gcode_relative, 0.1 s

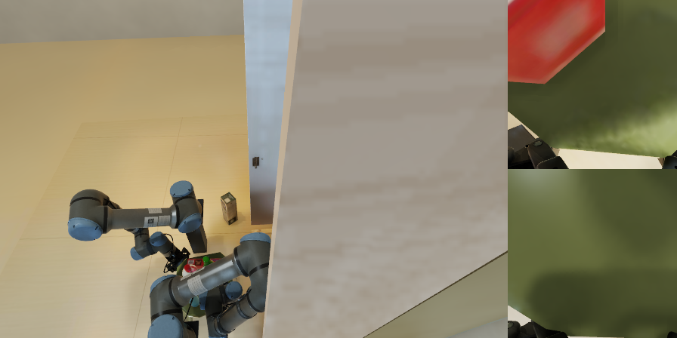R 209 -115 197, -11 10 -99, 69 72 0, 73. L -62 116 188, 27 -11 -96, -71 -69 -12, 75. Camera 293 -528 1739, 6 66 -75, 100 -9 0

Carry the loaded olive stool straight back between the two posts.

T1 G91 G1 X-1.0 Y-0.3 Z-2.1 A0.0 B0.0 C0.0 S31.8
T2 G91 G1 X-0.9 Y-0.1 Z-2.4 A0.0 B0.0 C0.0 S36.0
